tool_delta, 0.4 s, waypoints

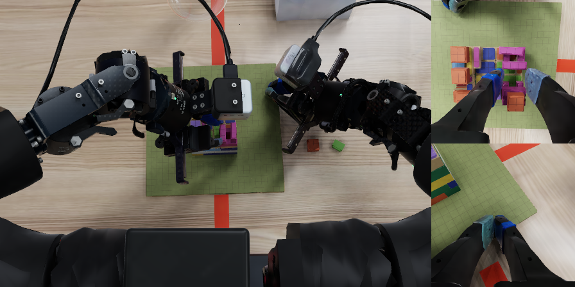R 68 836 333, -68 62 39, 50 0 87, 0. L -12 780 252, 48 88 2, 4 -1 -100, 22. Camera 849, -1 96 29, 100 1 0

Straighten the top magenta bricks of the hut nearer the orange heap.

R500500500500500500500 L501502502499502500490
